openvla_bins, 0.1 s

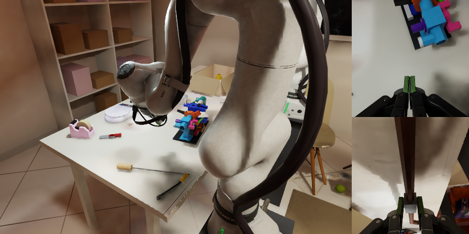R 581 -210 1617, -31 95 8, 76 30 -57, 21. L -75 19 984, 24 48 84, 79 41 -46, 0. Camera 642, -1 -88 -48

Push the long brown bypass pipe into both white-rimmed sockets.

127 125 125 128 128 128 0 128 128 128 128 128 128 0
